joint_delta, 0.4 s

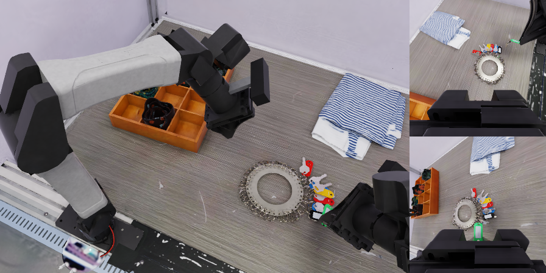R joints 36 51 38 -39 3 48, 176 -148 108, 53 32 -78, -9 -90 -43, 18. L joints -29 87 75 -52 22 36, 273 107 150, 18 -53 -83, -95 -32 1, 13. Camera -126 -3 719, 53 22 -82, 40 -92 1

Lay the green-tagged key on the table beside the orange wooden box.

R501505505499516508482 L630426456460565570501
